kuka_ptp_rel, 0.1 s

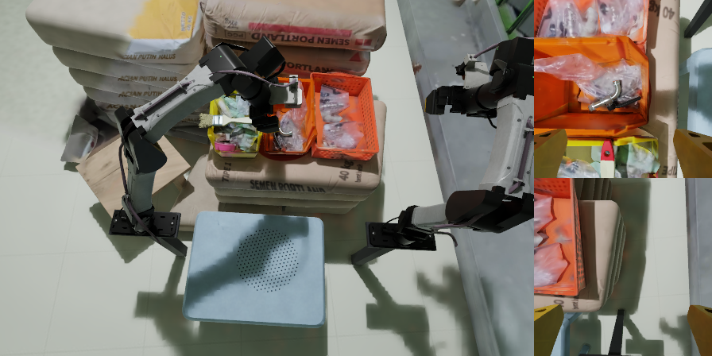R joints -13 77 97 -84 -7 -11, 273 -442 295, 44 3 -90, 1 -100 -2, 94. L joints -53 115 127 -74 8 35, 265 11 252, 17 -45 -87, -98 -4 -17, 79. Camera -237 22 954, 40 0 -92, 5 -100 2

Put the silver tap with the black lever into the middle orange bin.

END
